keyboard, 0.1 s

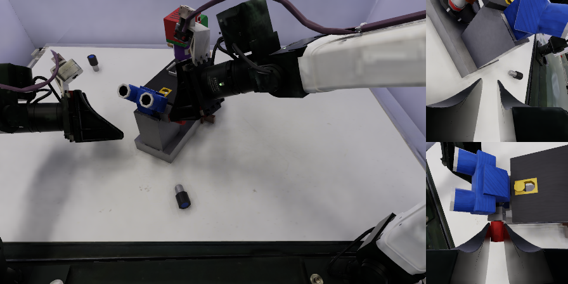R -61 337 363, -84 48 25, 43 32 85, 20. L -199 398 361, 94 19 28, 33 -66 -67, 23. Camera 483, 2 76 65, 100 -3 0

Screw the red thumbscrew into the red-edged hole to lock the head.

R> k2 j1 x20
